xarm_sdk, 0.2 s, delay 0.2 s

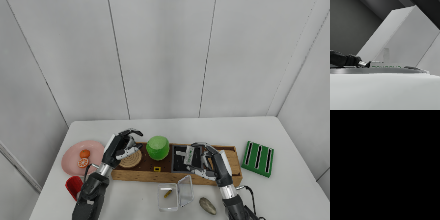R 412 -61 247, -2 92 38, 77 -23 60, 61, tips -63 111 176, -56 195 166, -41 122 106, -58 127 97, -85 124 93. L 476 118 266, -4 -96 27, 94 5 33, 27, tips -5 129 185, -6 176 180, 5 124 115, 24 129 113, 45 130 116. Camera 13 36 834, 74 -1 -68, -2 -100 -1
right.set_servo_cartesian([411.7, -61.5, 247.1, 57.5, -45.1, -154.4])
right.set_gripper_position(541)
right.move_thumb(-62.6, 111.5, 175.8)
right.move_index(-56.0, 195.0, 166.1)
right.move_middle(-40.7, 122.1, 105.8)
right.move_ring(-58.4, 126.7, 97.0)
right.move_little(-85.2, 123.8, 92.6)
left.set_servo_cartesian([475.7, 118.1, 265.9, 50.5, 64.9, -39.2])
left.set_gripper_position(245)
left.move_thumb(-5.4, 129.0, 185.1)
left.move_index(-5.7, 176.4, 180.1)
left.move_middle(4.7, 123.7, 114.7)
left.move_ring(23.5, 129.5, 112.7)
left.move_little(44.6, 130.0, 116.3)

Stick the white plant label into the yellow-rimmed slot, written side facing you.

right.set_servo_cartesian([418.5, -47.7, 248.8, 80.7, -43.2, -169.2])
right.set_gripper_position(132)
right.move_thumb(-62.6, 111.4, 175.8)
left.set_servo_cartesian([489.1, 167.2, 267.3, 42.6, 64.7, -37.5])
left.set_gripper_position(307)
left.move_thumb(-5.4, 129.3, 185.0)
left.move_index(-5.7, 176.1, 180.1)
